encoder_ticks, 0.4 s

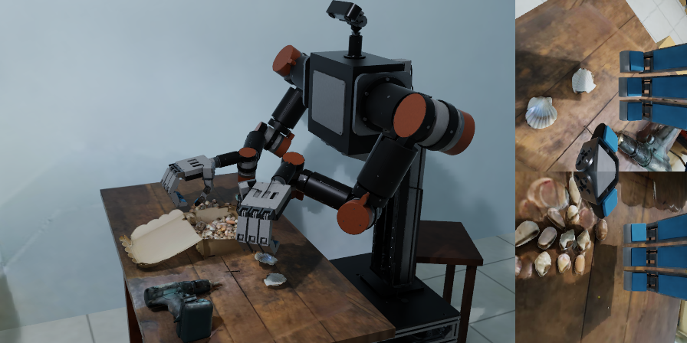R joints 125 -89 17 61 -60 -52 -78, 523 -191 44, 1 1 -100, -90 45 0, 21, tips -99 -68 134, -93 -101 129, -66 -116 124, -41 -133 122. L joints -112 -99 -44 83 -111 98 -74, 480 343 138, -9 -8 -99, 21 97 -10, 14, tips -99 73 131, -87 97 123, -60 110 119, -34 123 112. Camera 948 1675 859, -32 -88 -34, -94 34 0
3474,1034,2238,2741,1366,1451,1156,21,-99,-68,134,-93,-101,129,-66,-116,124,-41,-133,122,772,924,1542,2991,781,3164,1203,14,-99,73,131,-87,97,123,-60,110,119,-34,123,112

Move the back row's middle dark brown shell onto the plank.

3462,1023,2217,2677,1334,1436,1225,23,-98,-68,134,-92,-101,129,-66,-115,124,-41,-133,122,772,924,1542,2991,781,3164,1203,16,-99,73,131,-87,96,122,-60,109,118,-34,123,112
